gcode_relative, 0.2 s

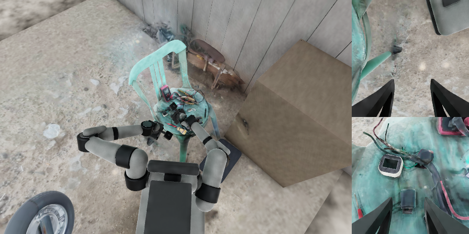R 523 46 37, 46 52 -72, 75 -67 0, 38. L 316 135 133, 0 -1 -100, -93 36 0, 43. Camera -173 -9 1319, 47 2 -88, 9 -100 2

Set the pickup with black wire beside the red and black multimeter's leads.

T1 G91 G1 X0.2 Y-0.6 Z-7.7 A0.0 B0.0 C0.0 S38.8
T2 G91 G1 X0.0 Y0.0 Z0.0 A0.0 B0.0 C0.0 S43.5
